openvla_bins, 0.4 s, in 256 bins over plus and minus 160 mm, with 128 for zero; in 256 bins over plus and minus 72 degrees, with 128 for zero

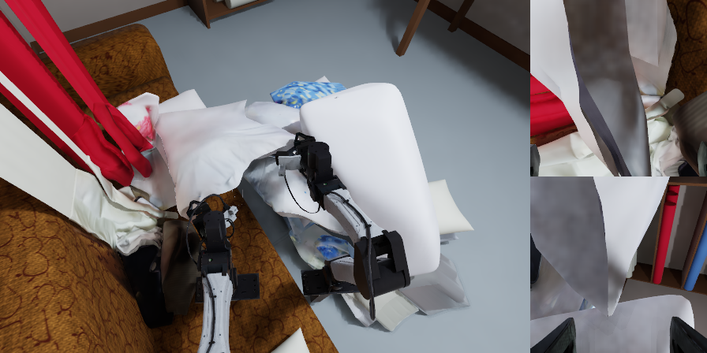R 115 -112 929, -22 -64 74, -16 -72 -67, 59. L -217 125 921, -50 -41 76, 26 77 59, 98. Camera 975, -1 -50 -87

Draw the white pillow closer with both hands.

129 135 120 128 128 128 155 135 129 121 128 128 127 255
